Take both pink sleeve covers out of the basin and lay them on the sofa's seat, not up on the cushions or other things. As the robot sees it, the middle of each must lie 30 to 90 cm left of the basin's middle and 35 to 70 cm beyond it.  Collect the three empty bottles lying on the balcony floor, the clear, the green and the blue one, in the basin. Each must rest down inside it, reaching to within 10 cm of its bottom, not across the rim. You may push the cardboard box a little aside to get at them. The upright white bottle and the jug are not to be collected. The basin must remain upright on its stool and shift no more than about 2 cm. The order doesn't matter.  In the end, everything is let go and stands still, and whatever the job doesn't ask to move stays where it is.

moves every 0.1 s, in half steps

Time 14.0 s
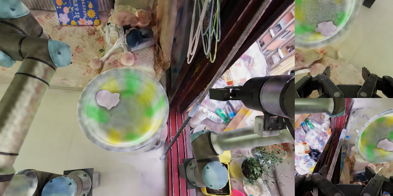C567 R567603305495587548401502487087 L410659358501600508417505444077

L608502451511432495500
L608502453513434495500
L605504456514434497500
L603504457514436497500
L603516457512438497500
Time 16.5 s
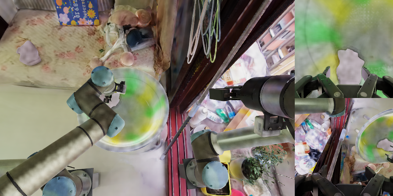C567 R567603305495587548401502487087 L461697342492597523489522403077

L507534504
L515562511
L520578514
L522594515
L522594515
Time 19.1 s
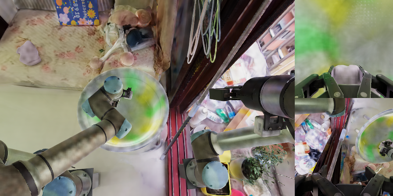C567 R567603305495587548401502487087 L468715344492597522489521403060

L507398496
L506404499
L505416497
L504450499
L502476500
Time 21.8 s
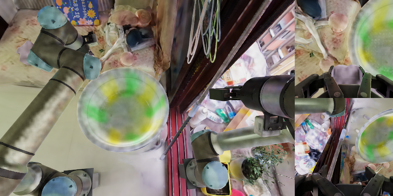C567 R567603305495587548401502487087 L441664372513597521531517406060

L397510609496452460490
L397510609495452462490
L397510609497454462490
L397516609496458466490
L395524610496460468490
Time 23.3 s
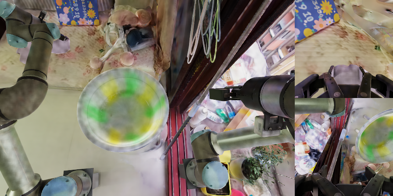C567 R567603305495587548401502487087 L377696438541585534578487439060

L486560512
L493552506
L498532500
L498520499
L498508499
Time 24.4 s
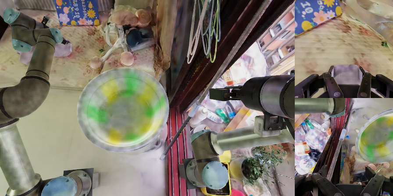C567 R567603305495587548401502487087 L376705439541585533578487439060

hold
hold
L500500500500500500523
L500500500500500500523
L500500500500500500523
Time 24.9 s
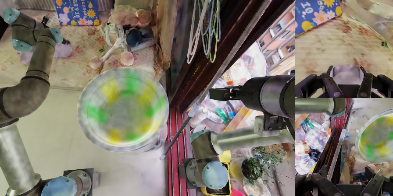C567 R567603305495587548401502487087 L376704439541585533578487439070

L500500500500500500518
L492484494500500500506
L485466487
L471434474
L463412468
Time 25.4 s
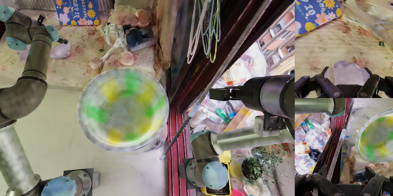C567 R567603305495587548401502487087 L374700437541585533578486439083

L457388451
L457376440
L459378417505498505500
L462390402507496511500
L468424376513494521500
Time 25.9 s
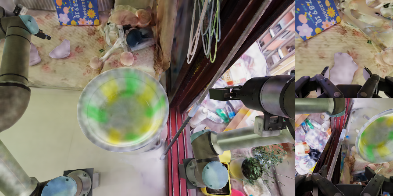C567 R567603305495587548401502487087 L364674419537586536579491440083

L471446363517494529500
L475466352521492534500
L475466352521492534500
L476470356519492535500
L476470358518494533500
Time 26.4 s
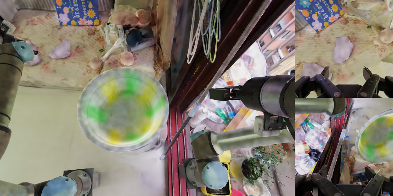C567 R567603305495587548401502487087 L357665386512585550581521445083

L479474378517494529500
L484478393514494525500
L488484425511494518500
L492486442507496513500
L495494472503500505500
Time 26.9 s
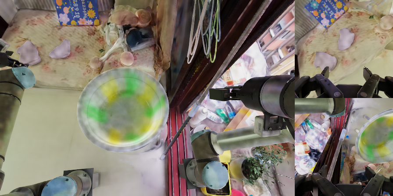C567 R567603305495587548401502487087 L354661367497581558579538451083

L499496486
hold
hold
hold
R518508498496506501500
R536514495494512501500
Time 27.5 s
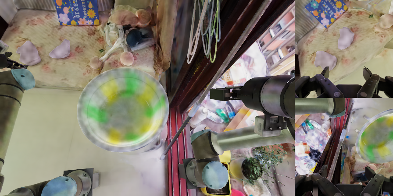C567 R567603304495588548401501488087 L354661366496581558578539451083

R568528492488522503500
R586534490484526502500
R604540487480532503500
R606540487480532503500
R602544490483532504500
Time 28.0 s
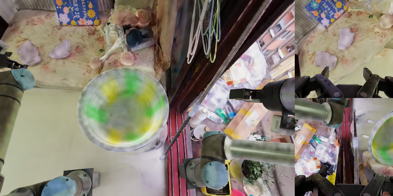C567 R589612302503593536401499511087 L354661366496581558578539451083

R597544491483530504500
R598550495483532504500
R598556497483534504500
R604574504485538506500
R605584508485540508500
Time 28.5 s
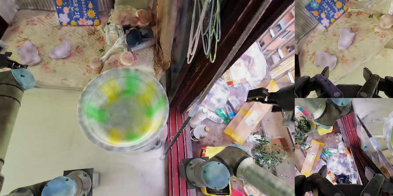C567 R609623301507597523406499535087 L354661366496581558578539451083

R605600518487542507500
R600608523489544507500
R593616529491544506500
R589618530494544508500
R586618533494542508500
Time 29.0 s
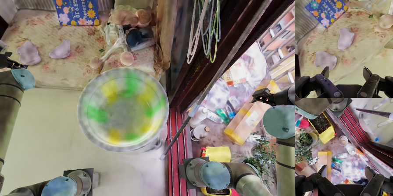C567 R634650307507599512426497567087 L354661366496581558578539451083

R586618533496542507500
R586618533494544508500
R588620532494544508500
R586620533494544508500
R586620533494544508500
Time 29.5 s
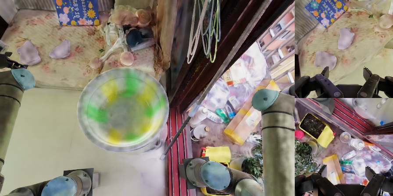C567 R652674314505600506450497586087 L354661366496581558578539451083

R584618531494544508500
R583614529494542508500
R570598526495534505500
R561586522497530505500
R543562516497520503500
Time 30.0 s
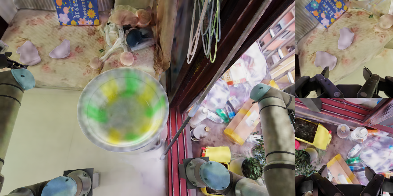C567 R669698321501600501478499598087 L354661366496581558578539451083

R533546510499516502500
R516522506498508500500
R509508502
hold
hold
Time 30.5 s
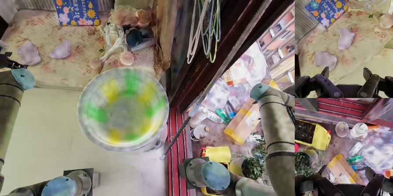C567 R673704322500600500485500599087 L354661366496581558578539451083

hold
R503518505500504502500
R504536507503510505500
R510568514504518509500
R512586516505524511500
R515614521505532513500
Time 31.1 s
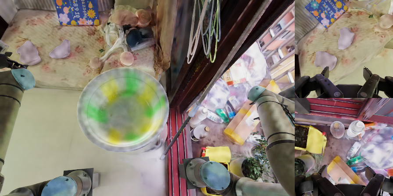C567 R675716325495600503497497600087 L354661366496581558578539451083

R516628523508536517500
R519640526509540519500
R521642528509540519500
R519642526506540517500
R519642526506540517500
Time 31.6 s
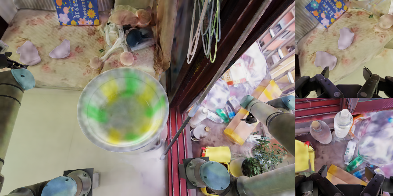C567 R679747331484598512528492596087 L354661366496581558578539451083

R519642526506536517500
R519642526508532515500
R516642525505522511500
R514642525504518507500
R512640524501510504500
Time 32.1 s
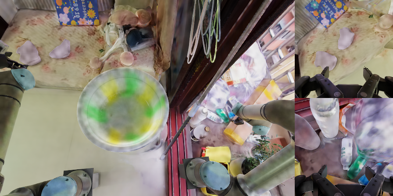C567 R683780337478596520548492588087 L354661366496581558578539451083

R511638522500506502500
R509618519
R506602517
R502570510
R502554508
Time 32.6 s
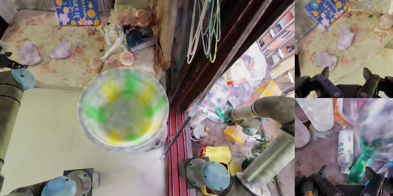C567 R685802341478595520549493587087 L354661366496581558578539451083

R501526504
R500512502
hold
hold
R493518506
R488536511
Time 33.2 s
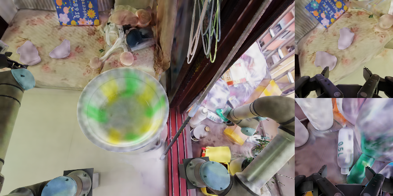C567 R685807342478595521549492587087 L354661366496581558578539451083

R478568520
R475586523
R473600523
R475600523
R479584517
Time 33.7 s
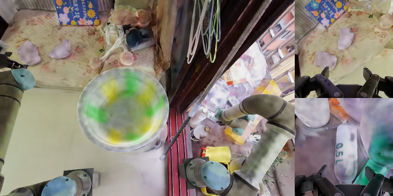C567 R680826347478595521549492587087 L354661366496581558578539451083

R483570514
R488550511
R488544509
R493522506500500500460
R496508501500500500460
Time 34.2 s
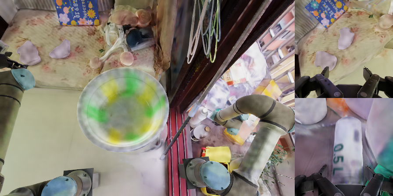C567 R677836349478595521549492587078 L354661366496581558578539451083

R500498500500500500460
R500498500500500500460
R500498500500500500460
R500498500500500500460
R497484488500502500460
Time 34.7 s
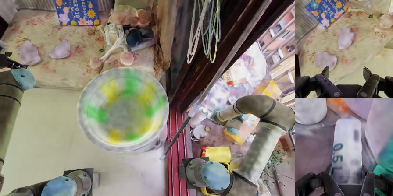C567 R677836349478595521549493587065 L354661366496581558578539451083

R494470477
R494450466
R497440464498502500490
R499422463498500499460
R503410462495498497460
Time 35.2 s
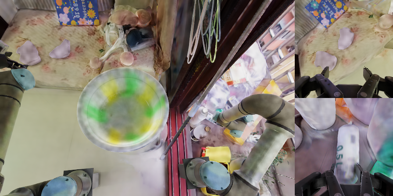C567 R676823341478596520550494586045 L354661366496581558578539451083

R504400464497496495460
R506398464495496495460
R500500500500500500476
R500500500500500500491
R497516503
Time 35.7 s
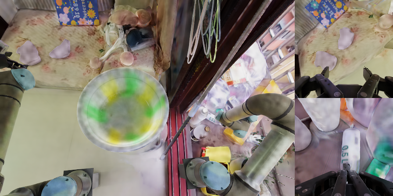C567 R676813338480596518549494587001 L354661366496581558578539451083

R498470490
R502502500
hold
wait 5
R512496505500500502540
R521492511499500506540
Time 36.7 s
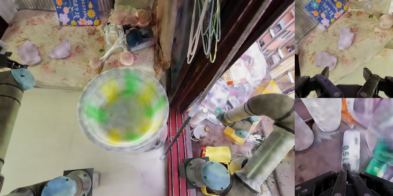C567 R677811337479596517548495587008 L354661366496581558578539451083

R529490518500500508540
R529490520500500508540
R519512520499500506540
R509532519499500504540
R491558514499500502530
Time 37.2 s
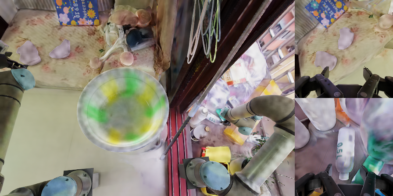C567 R682814341475595517549498587074 L354661366496581558578539451083

R483564514500500502517
R477574514
R477576516
R479570513
R482560512
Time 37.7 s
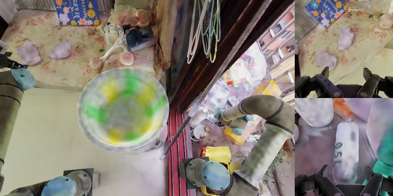C567 R678829344474595517549498587084 L354661366496581558578539451083

R484548510
R486540510
R491520506500500500460
R497506503500500500460
R499498502500500500460
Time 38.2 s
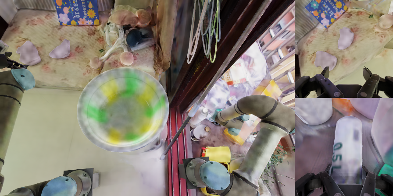C567 R676837345474595517549498587066 L354661366496581558578539451083

R499498502500500500460
R499498502500500500460
R499498502500500500460
R499498502500500500460
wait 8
R496480501
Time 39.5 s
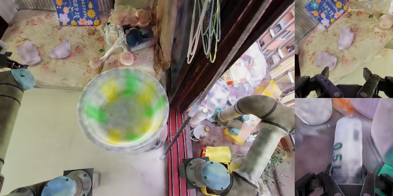C567 R676836345474595517549498587066 L354661366496581558578539451083

R496460499
R495438495
R495428495
R496414493
R496404491500498500490
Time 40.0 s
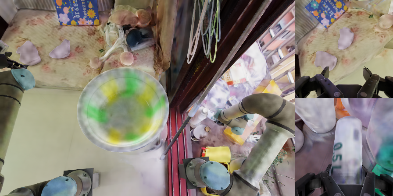C567 R675824344474595517549498587066 L354661366496581558578539451083

R495388489
R494376485
R494366485
R494362483500498500490
R494378485
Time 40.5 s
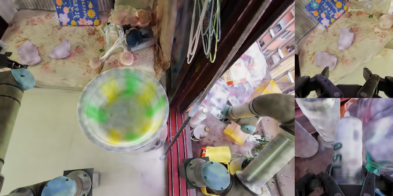C567 R673797341474595516548498588066 L354661366496581558578539451083

R495396487
R496444493
R500474498
hold
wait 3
R496482491499496496490
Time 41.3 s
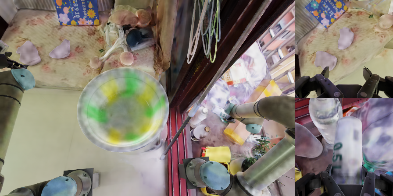C567 R673784339474595516547498588066 L354661366496581558578539451083

R492466483499494494490
R482436469495490489490
R479420462495488489490
R471392449494482483490
R469380442494480483490
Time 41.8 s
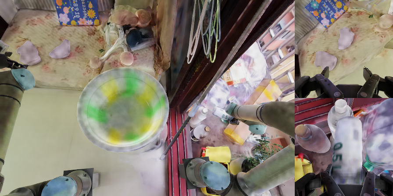C567 R669766331481598510538497592066 L354661366496581558578539451083

R466370436491480480490
R466370436491482481490
R463368439493482481490
R461368441494482485490
R460368444495482487490
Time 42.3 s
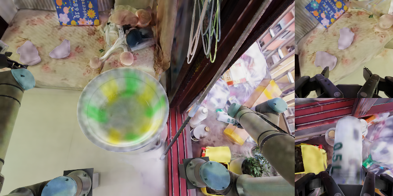C567 R661736316494600503524499597066 L354661366496581558578539451083

R459366448495484489490
R453366452498486490490
R450366454498488492490
R449366459499488496490
R447366461500488498490
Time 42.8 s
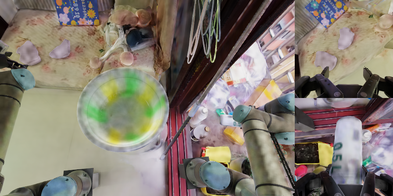C567 R651709306500600500514500599066 L354661366496581558578539451083

R446364462500490500490
R444364462500490500490
R442366465500490500490
R440368465500490500490
R428374466502490500490
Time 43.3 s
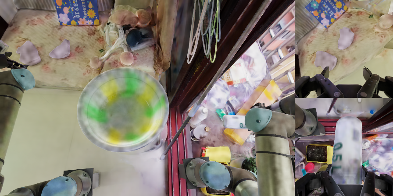C567 R638678298500600500506500600066 L354661366496581558578539451083

R418380466502488500490
R398396471500486500490
R387406474500484500490
R371426478500484500490
R366438481500482500490
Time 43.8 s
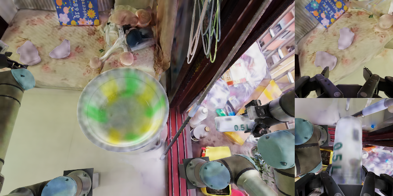C567 R612654291500600500494500600066 L354661366496581558578539451083

R359454487500482500490
R357462487500480500490
R352474490500476500490
R353482494500474500490
R350496499500470500490
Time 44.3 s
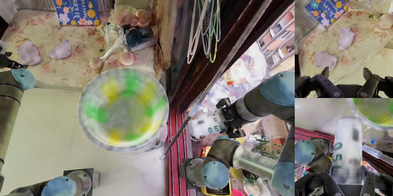C567 R579647289501600500476500597066 L354661366496581558578539451083

R349504504500468500490
R350516509500466500490
R351522513500466500490
R355528521500466500490
R354532527500466500490
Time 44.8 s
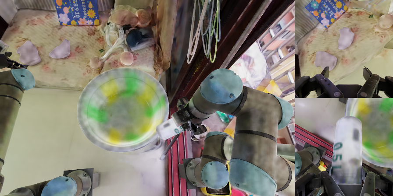C567 R549650291501600500454500589066 L354661366496581558578539451083

R359532540500468500490
R359534546500468500490
R366536557500472500490
R367536561500474500490
R372536566500474500490
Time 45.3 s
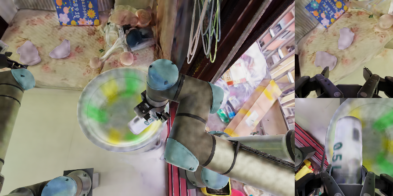C567 R514659304501600501432500574066 L354661366496581558578539451083

R372538566500474500490
R374544567499476502490
R375550569499478502490
R384566567496480507490
R392580565494480510490
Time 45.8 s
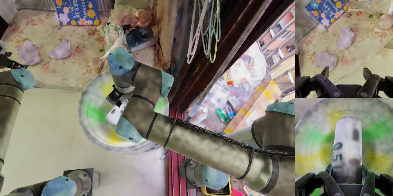C567 R489669317499600500421499561066 L354661366496581558578539451083

R410600561491486514490
R419610557490488517490
R438626550487494522490
R448634548485494524490
R459636543485498524490
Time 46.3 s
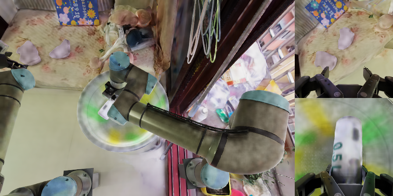C567 R470697331482598489417491555066 L354661366496581558578539451083

R461632542485498524490
R472618529488500517490
R480604521493498512490
R491580506
R497564503
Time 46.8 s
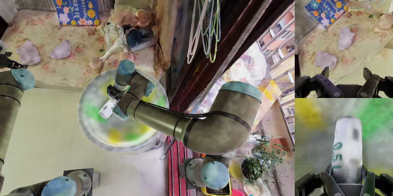C567 R465720337472594483417485554066 L354661366496581558578539451083

R501548498
R501544498
R501528498
R500514500
hold
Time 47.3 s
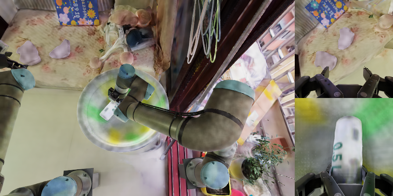C567 R465727337472594483417485554066 L354661366496581558578539451083

hold
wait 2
R500500498500500500514
R500500498500500500513
R500500498500500500513
R500500500500500500507
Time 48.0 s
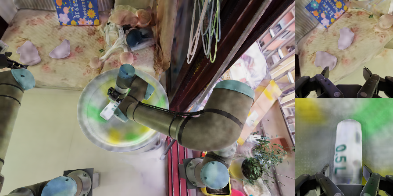C567 R465727337472594483417485554079 L354661366496581558578539451083

hold
hold
hold
R502482501
R505462503
R511428503
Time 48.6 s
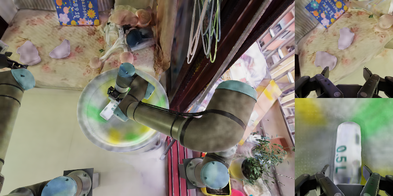C567 R466724337472595483417486554079 L354661366496581558578539451083

R515408505502502500500
R522382489506502490500
R529370475510502483500
R531358460513500478500
R535360457515502478500
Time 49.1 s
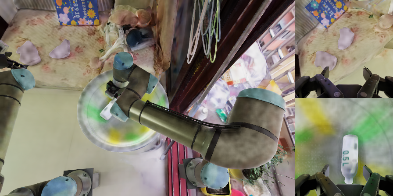C567 R472697332482598489417491554079 L354661366496581558578539451083

R542364451515504476500
R551370447513506476500
R570382442510510481500
R584394439509514486500
R604416436508518490500
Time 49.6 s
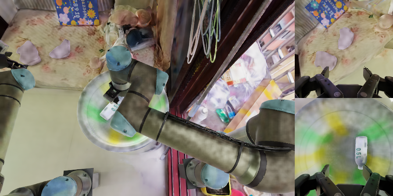C567 R487670319497600498420499560079 L354661366496581558578539451083

R614432434504520493500
R624450433501524496500
R626456433500526498500
R628462434500526500500
R630462434500524500500
